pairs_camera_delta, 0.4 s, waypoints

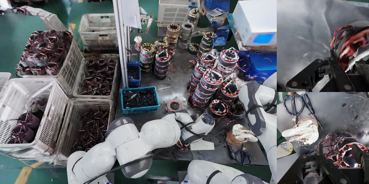R 577 130 908, 0 57 82, -91 -34 24, 59. L 344 330 1091, 0 57 82, -100 2 -1, 25. Camera 1163, -1 -57 -82

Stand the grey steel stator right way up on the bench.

R: position x=+0 y=+2 z=+1 rotation rx=-0.1 ry=-0.2 rz=-0.1 grip=-1 | L: position x=-2 y=+12 z=+18 rotation rx=-0.2 ry=+0.2 rz=+0.3 grip=-25
